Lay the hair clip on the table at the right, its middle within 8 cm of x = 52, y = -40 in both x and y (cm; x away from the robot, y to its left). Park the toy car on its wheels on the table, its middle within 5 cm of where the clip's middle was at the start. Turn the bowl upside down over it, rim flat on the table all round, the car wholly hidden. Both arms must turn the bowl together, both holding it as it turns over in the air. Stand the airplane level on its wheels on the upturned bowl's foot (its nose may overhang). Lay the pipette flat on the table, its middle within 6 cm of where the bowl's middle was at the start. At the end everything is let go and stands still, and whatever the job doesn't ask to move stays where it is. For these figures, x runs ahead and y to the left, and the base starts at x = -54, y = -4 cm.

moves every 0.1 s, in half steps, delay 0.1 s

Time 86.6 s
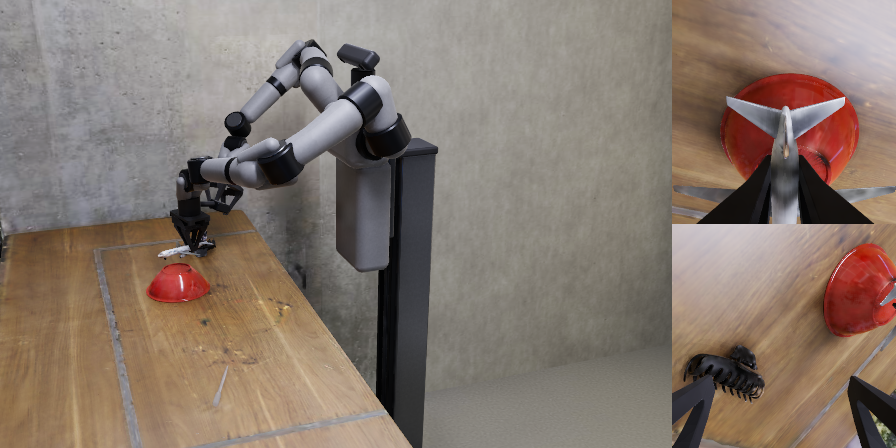C520 R418678752484587453471450418085e481579806 L406690706499600500563501423016e471613646

L510540495
L507522505
L507516505
L507510503
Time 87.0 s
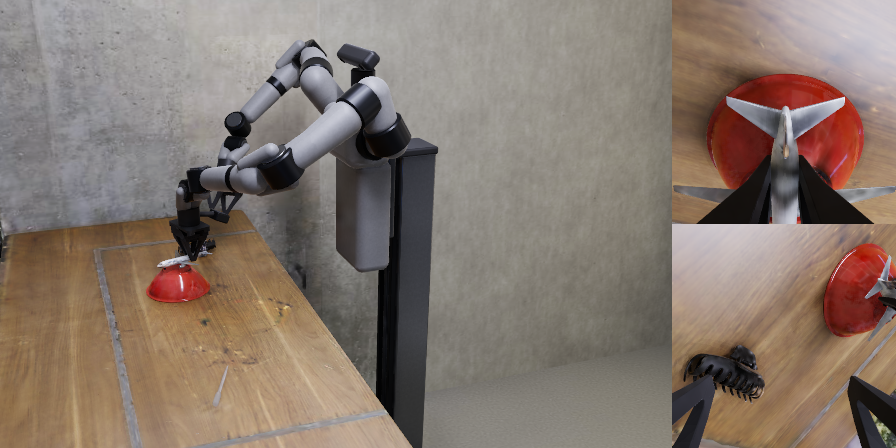C520 R418678752484587453471450418085e481579806 L407695705500600500563500423016e471616646

L506508500
L506508500500500500521
L506508500500500500521
L507508498499498497513
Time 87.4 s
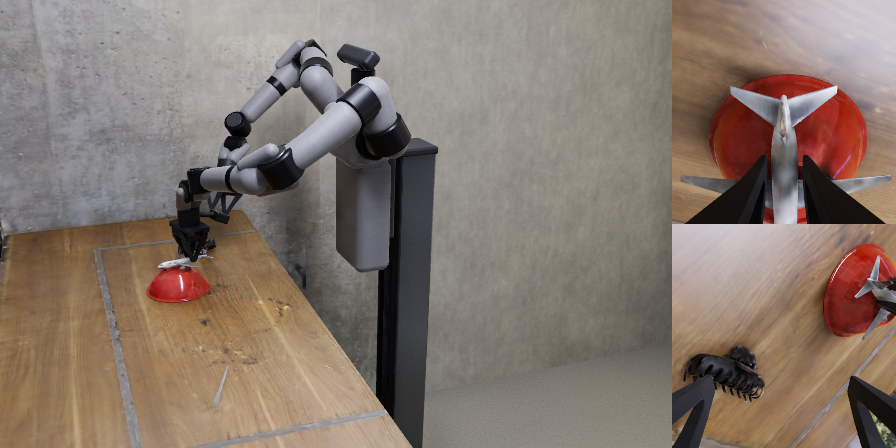C520 R418678752484587453471450418085e481579806 L406696705499600500563500422034e471616646

L506506500
L506504500
L506502502
L503482499
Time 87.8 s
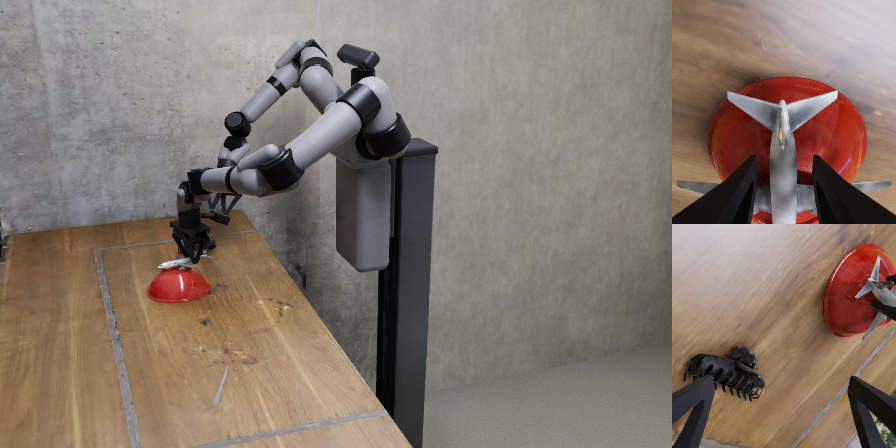C520 R418678752484587453471450418085e481579806 L407696705499600500564500423035e471616646

L503462499
L501432498
L492408493
L490438492
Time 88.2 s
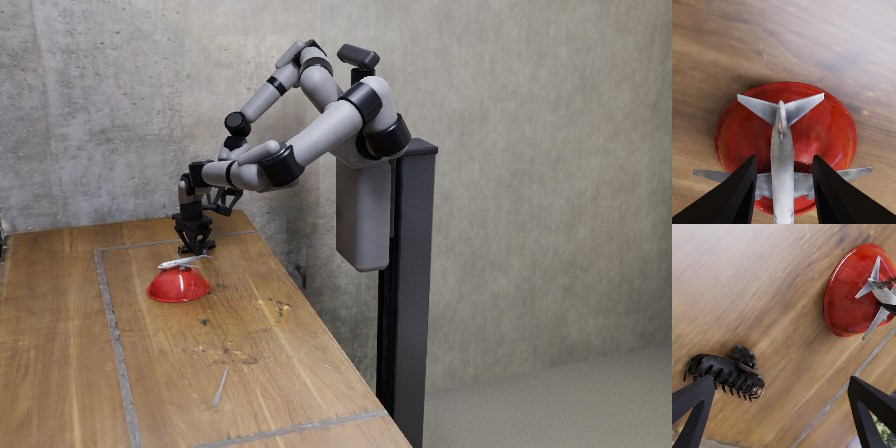C520 R418678752484587453471450418085e481579806 L408686706501600501563500423035e471613645

L497478492
L503498493
L503500493
L501498496
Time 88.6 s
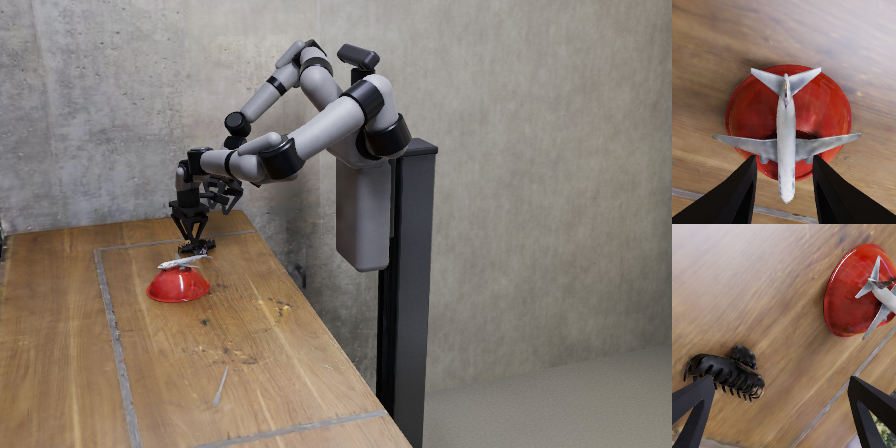C520 R418678752484587453471450418085e481579806 L407683706499600500563501423035e471610644

L501498496
L501498496
hold
hold
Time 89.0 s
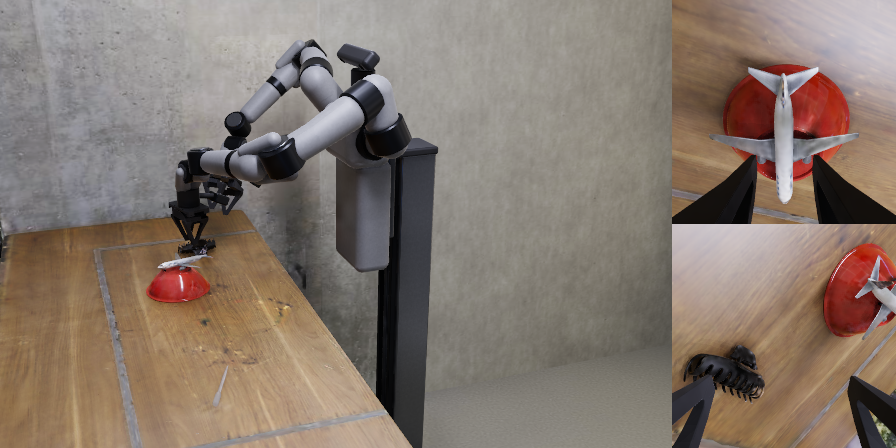C520 R418678752484587453471450418085e481579806 L407683705500600500564500423035e472609643

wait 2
L496500471503496499500
L493504441503492497500
L492504450501492498500
L491504451500492500500
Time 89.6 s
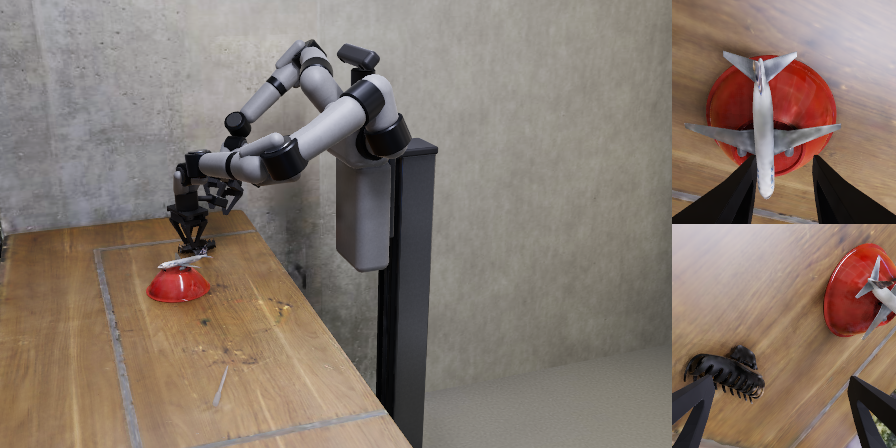C520 R418678752484587453471450418085e481579806 L407684697502600499567498426035e474609640

L493506446503492499500
L491508425503488497500
L491504451503492499500
L492508454502492501500e511488487
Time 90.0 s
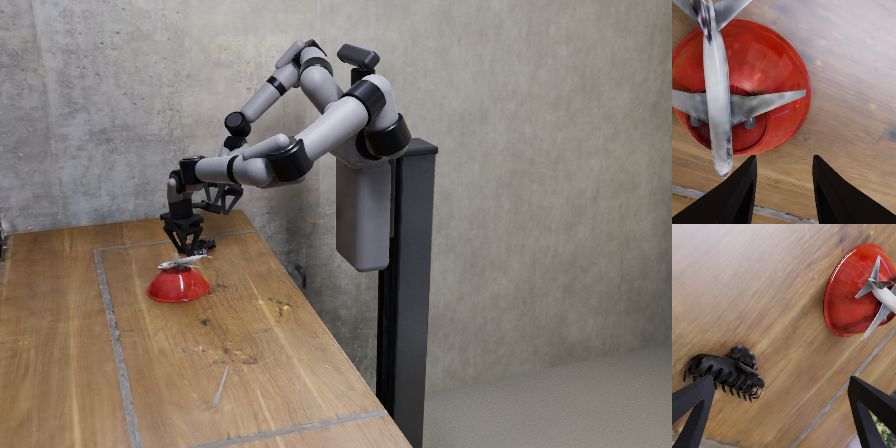C520 R418678752484587453471450418085e481579806 L406685687504600500570497429035e476609636

L494510448504492500500e513490484
L495512425501488498500
L492504443500490500500
L495504453502492501500
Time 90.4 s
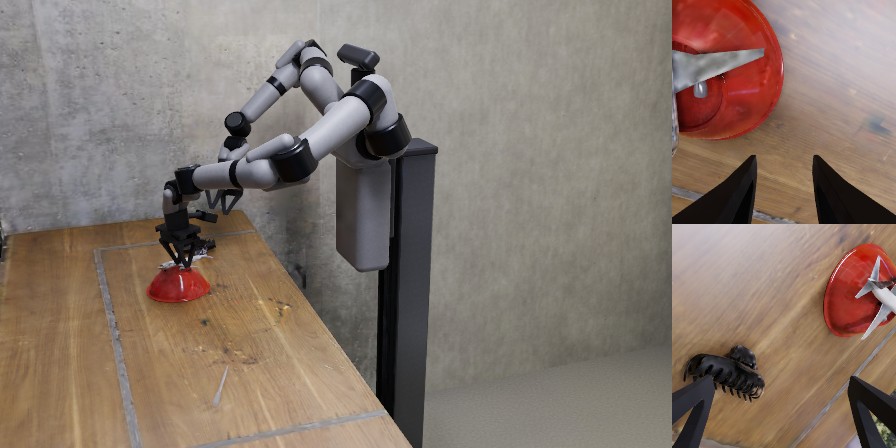C520 R418678752484587453471450418085e481579806 L407687676506600500575496433035e479608633

L495506447504492501500
L494510427502488501500
L498510445502490501500
L503510454502492501500
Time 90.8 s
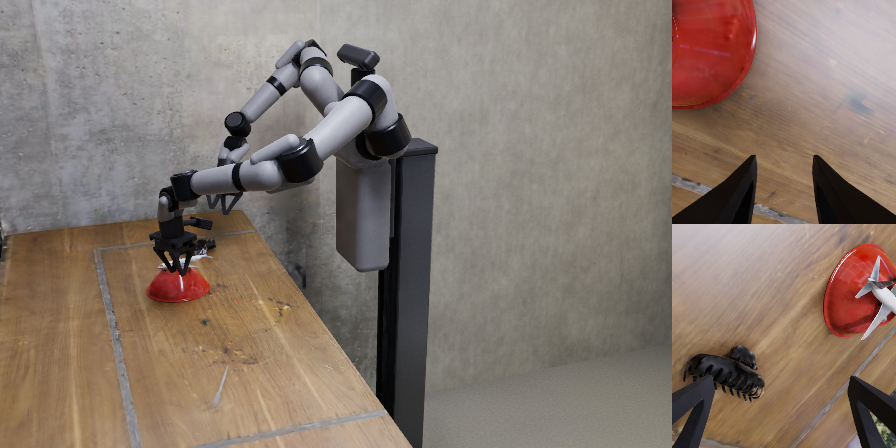C520 R418678752484587453471450418085e481579806 L406688665506600501578495438035e482607630

L503510448504490501500
L504512431504488501500
L501510447502490501500
L504510452502492501500
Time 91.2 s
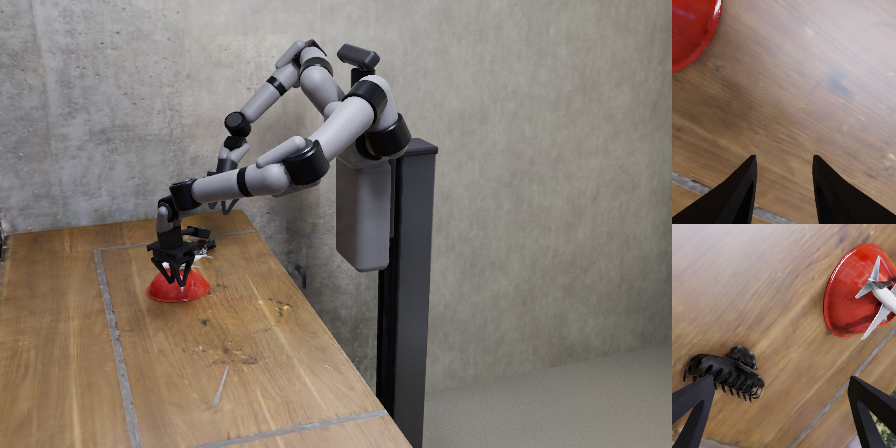C520 R418678752484587453471450418085e481579806 L408691652507600502583495444035e485608626

L504508446502492501500
L507512428502488501500
L506510446502490501500
L507508454502492501500
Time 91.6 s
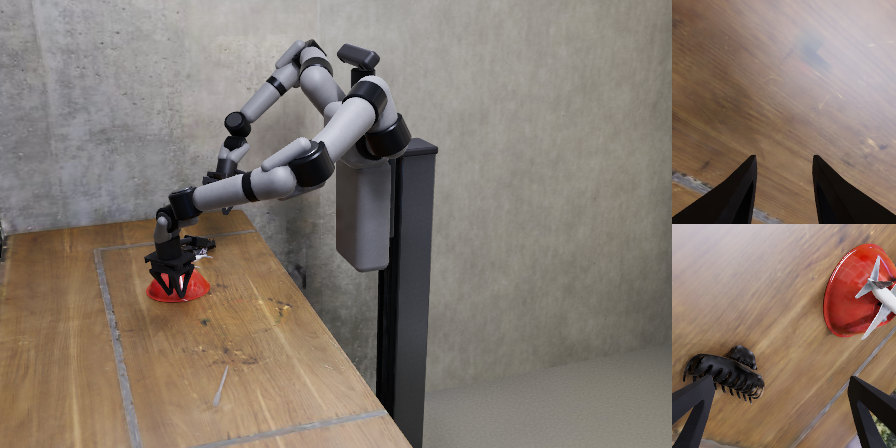C520 R418678752484587453471450418085e481579806 L410693641508600502586495449035e488608624

L508508445501490503500
L511510427501486503500
L510508446502490501500
L512508453502492501500
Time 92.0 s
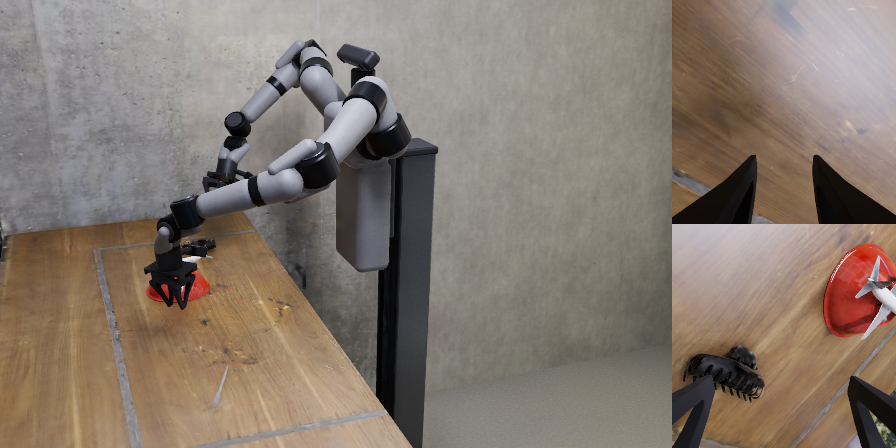C520 R418678752484587453471450418085e481579806 L412694632507600503589495454035e490608622

L512506447501492503500
L517508429501488503500
L512508447499490502500
L514508454499490502500
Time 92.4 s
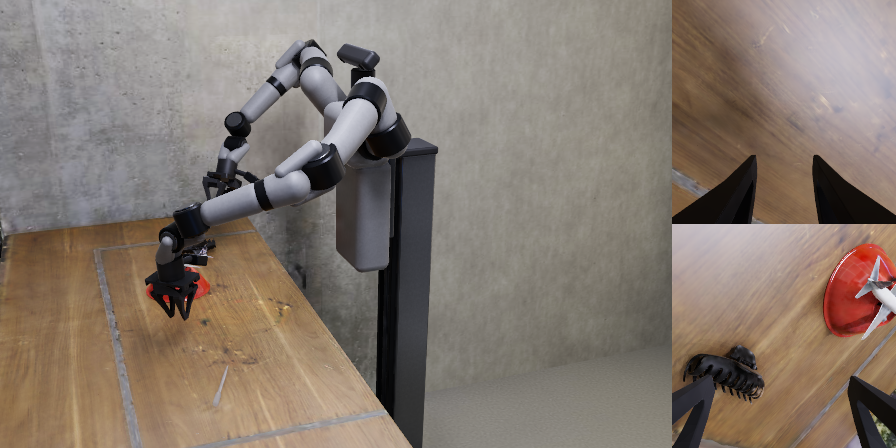C520 R418678752484587453471450418085e481579806 L416695619507600503592494461035e493608620

L516508448501490503500
L523508430501488503500e524510484
L517506446499490502500e518508486
L523508453497492501500
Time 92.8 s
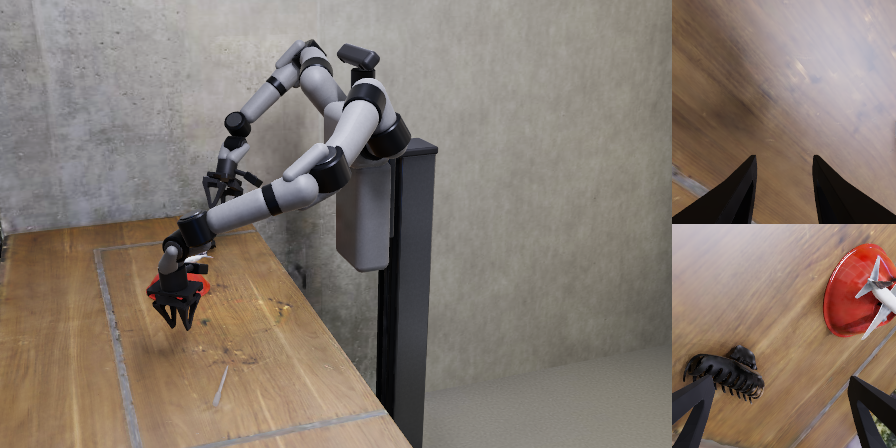C520 R418678752484587453471450418085e481579806 L419696609505600504595496468035e496609617

L525510447499490502500
L530508428499488502500
L520506448499492502500
L520504454499492502500
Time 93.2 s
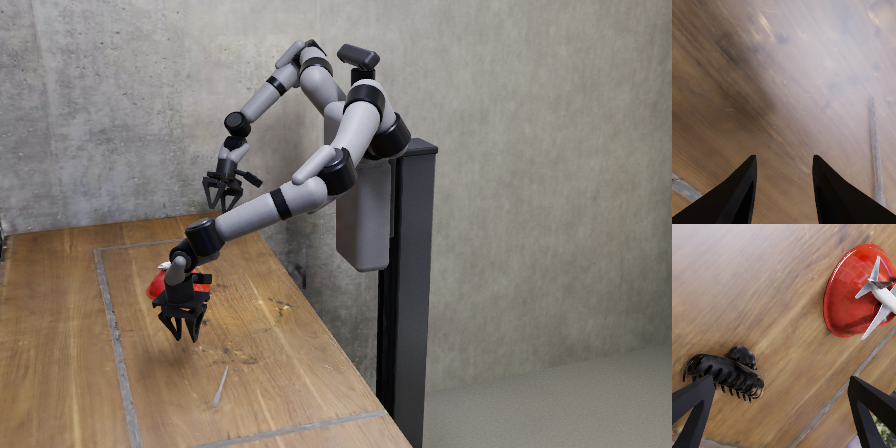C520 R418678752484587453471450418085e480579806 L424697600506600504596495473035e499609616

L522504449499490504500
L532506431499486504500
L525504447499490502500
L525504454499492504500
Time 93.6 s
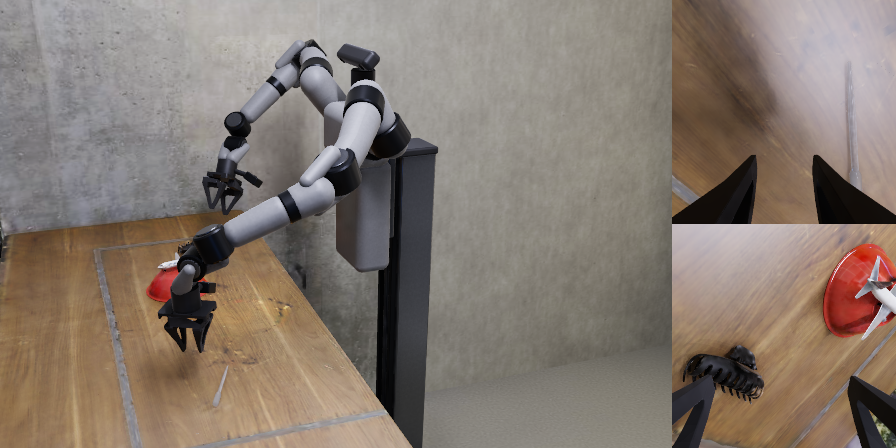C520 R418678752484587453471450418085e480579806 L430698588505600503598496482035e502609614

L526504450498490506500
L532502440497488503500
L526502450497490501500
L518502464499494504500
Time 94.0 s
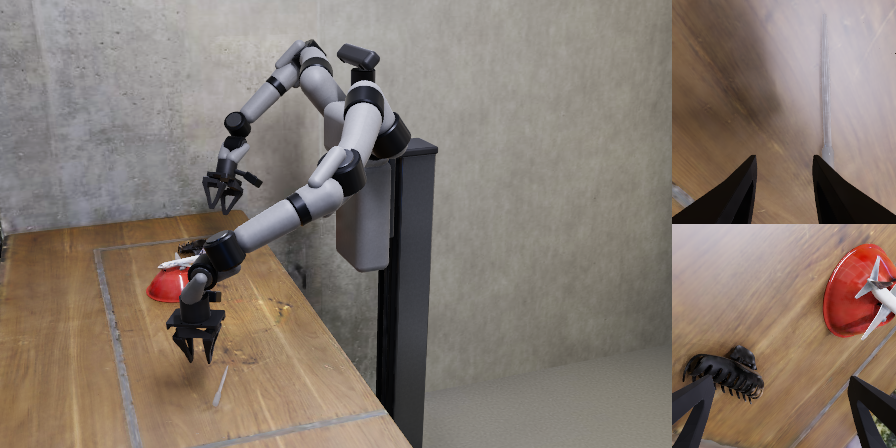C520 R418678752484587453471450418085e480579806 L435698579503600502599497488035e504609613

L514502471499494504500
L519502467499494502500
L519502469499494502500
L513502477499496504500
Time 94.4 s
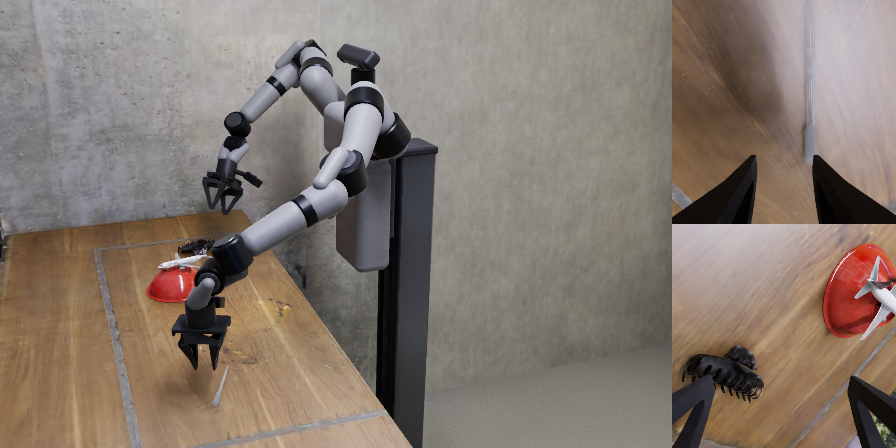C520 R418678752484587453471450418085e480579805 L438698574502600501600498492035e505610613

L508504484
L508502484499496502500
L508500484
L508500484499496502500
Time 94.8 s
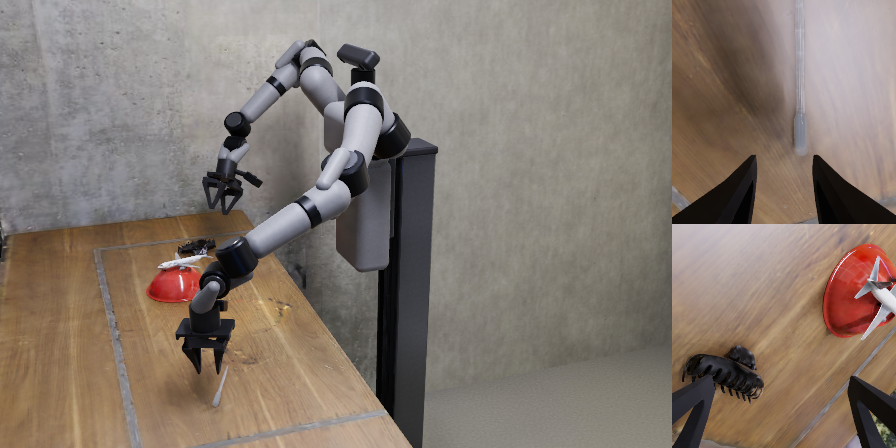C520 R418678752484587453471450418085e480579805 L439698571501600501600499493035e505610612

L508500484
L504502489
L502502494
Le508504497
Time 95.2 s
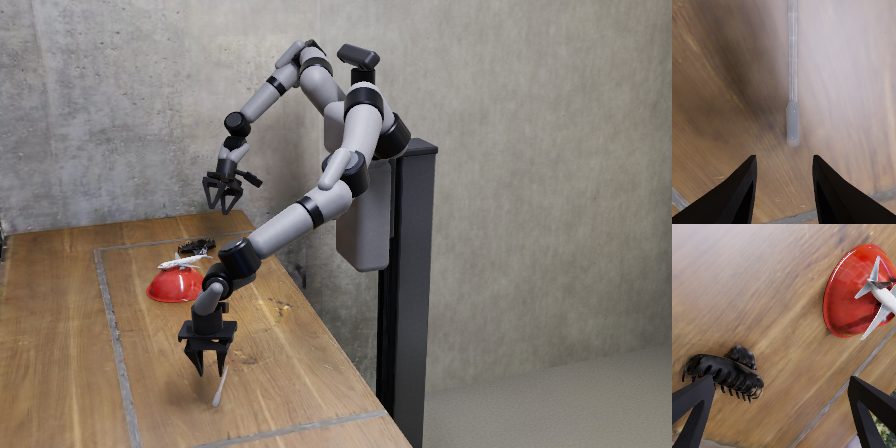C520 R418678752484587453471450418085e480579805 L441698569501600500600499495035e506610612

hold
hold
L503502497
hold
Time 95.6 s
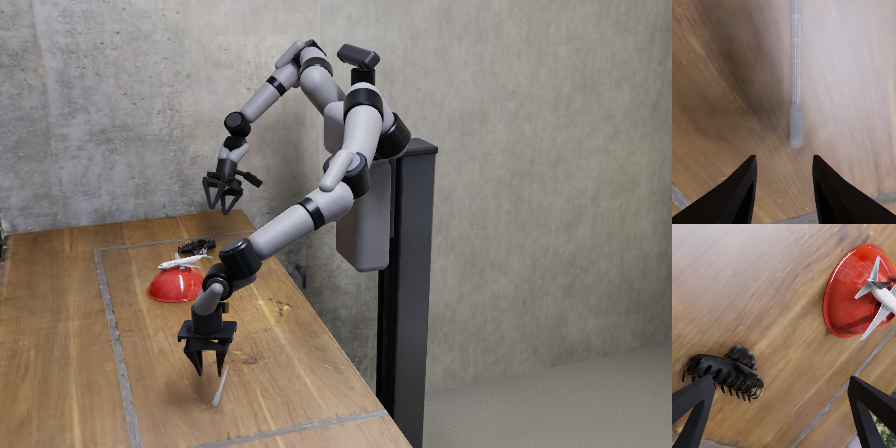C520 R418678752484587453471450418085e480579805 L440698569500600501600500495035e506611612

hold
L511526500500496500500
L521550502499494502500
L518558503
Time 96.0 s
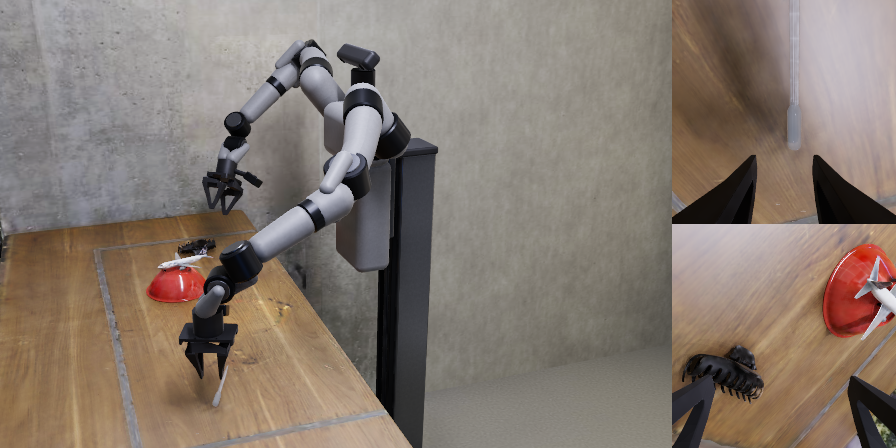C520 R418678752484587453471450418085e480579805 L441701569500600500600500497035e506612612

L512552503
L497532503
L490522509
L491510507502500501495
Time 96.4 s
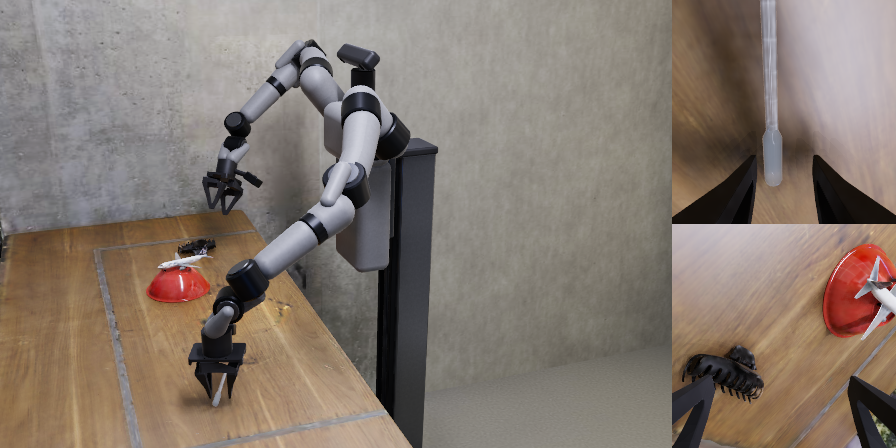C520 R418678752484587453471450418085e480579805 L444711568501600500600499498035e506616612

L494504504502500501495
L495498502500500500490
L497498503500500500490
L497498503500502500490
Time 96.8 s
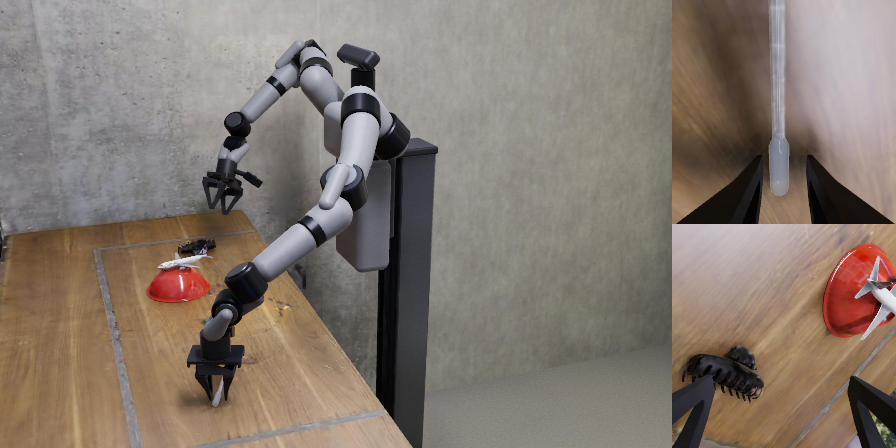C520 R418678752484587453471450418085e480579805 L443711569500600500600500499022e505617613

L499498504500502500490
L497498503500500500490
L497498503500500500493
L497496501499500502494
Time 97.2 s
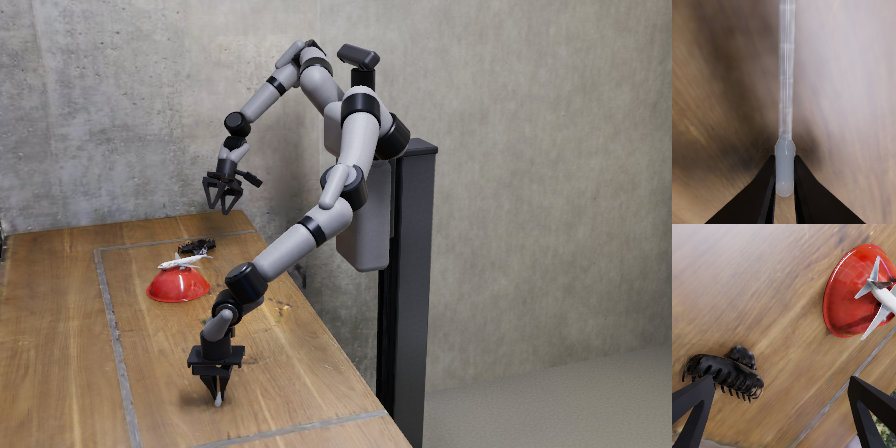C520 R418678752484587453471450418085e480579805 L444712569501600500600499498011e505617613

L497498501499500502495
L500500500502500501495
L501480498500500500505
L501462498
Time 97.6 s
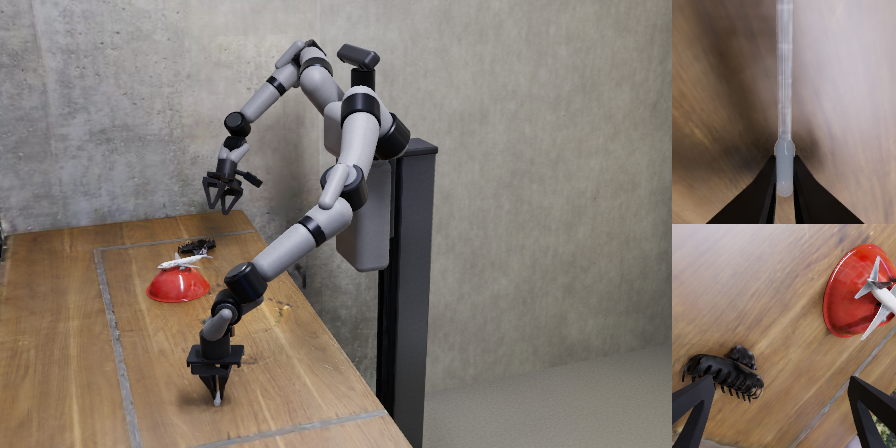C520 R418678752484587453471450418085e480579805 L443711569500600500600500498010e505616613

L501438496
L496412488
L498438488
L502476490
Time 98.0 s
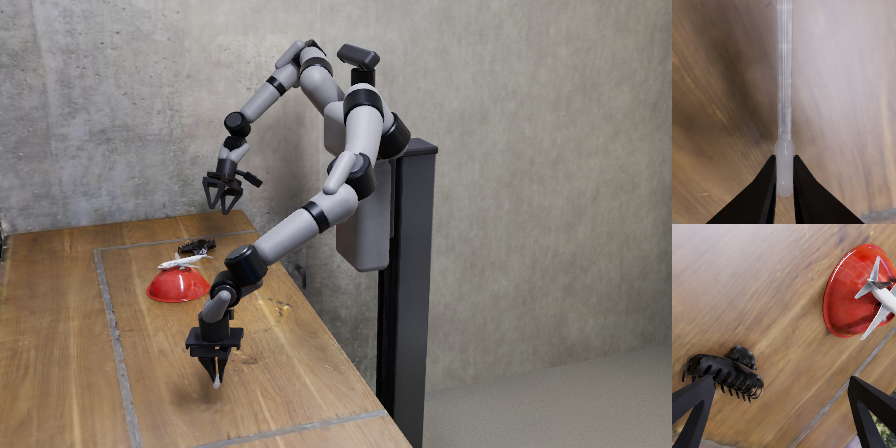C520 R418678752484587453471450418085e480579805 L442699569499600500600501498010e509610611

L505498498
L506504502
L506504502
L506502502
L504502501
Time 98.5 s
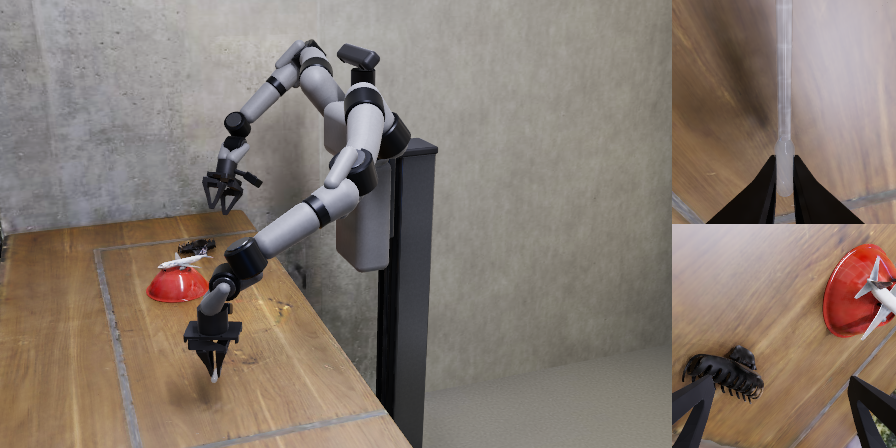C520 R418678752484587453471450418085e480579805 L443699569500600499600500498010e509609611

hold
hold
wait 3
L500496528501502498500
L501492558
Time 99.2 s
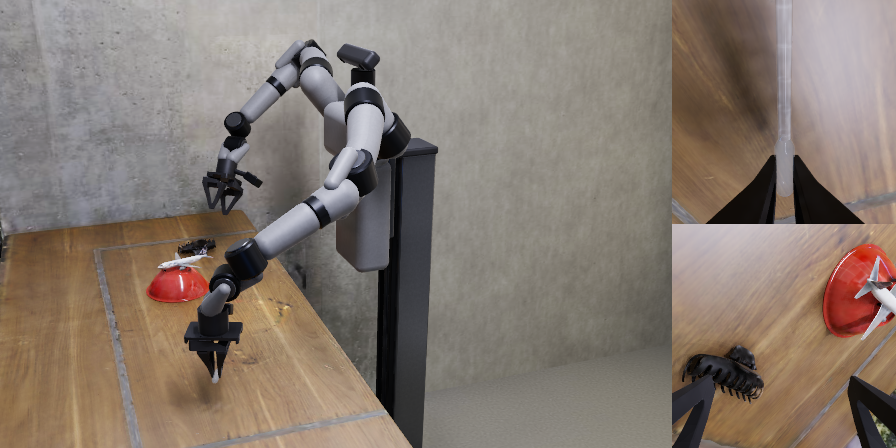C520 R418678752484587453471450418085e480579805 L444700571501600500600499498010e510608611

L497492551
L492480542501502503500
L501482548500500500500
L505490571503504499500
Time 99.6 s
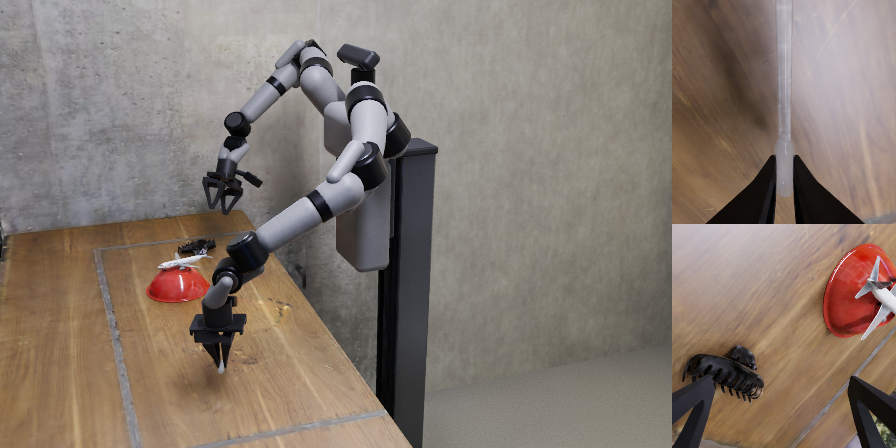C520 R418678752484587453471450418085e480579806 L445700582504600501600496497010e514604610

L498492549
L498486542502500501500
L504484551
L504486572
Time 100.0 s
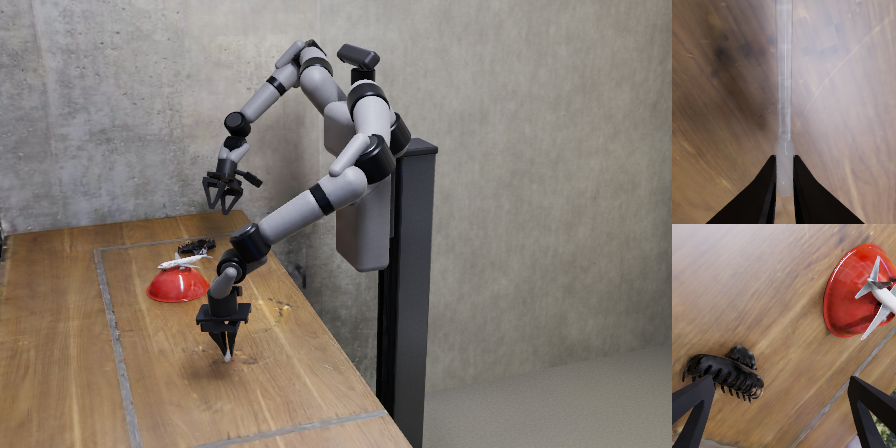C520 R418678752484587453471450418085e480579806 L447699594506600503600494496010e518601610

L498488549
L496486543
L499486551
L500486575
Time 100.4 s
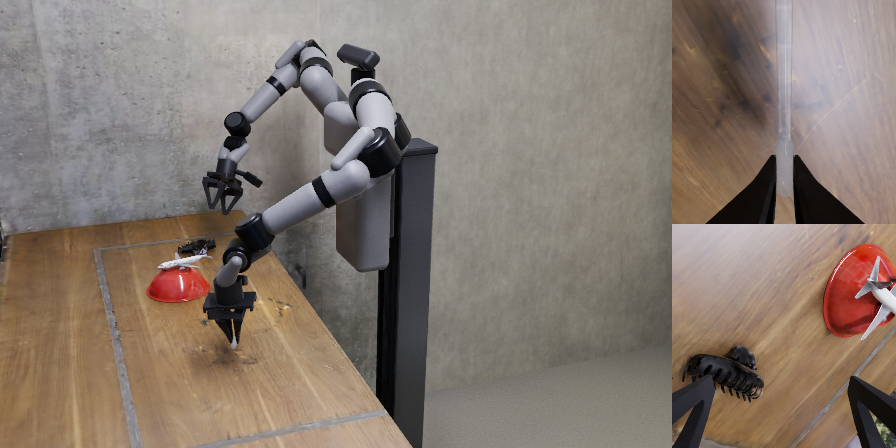C520 R418678752484587453471450418085e480579806 L448698604506600503600494496010e520598611

L495488550
L498486544
L503488553
L506488578
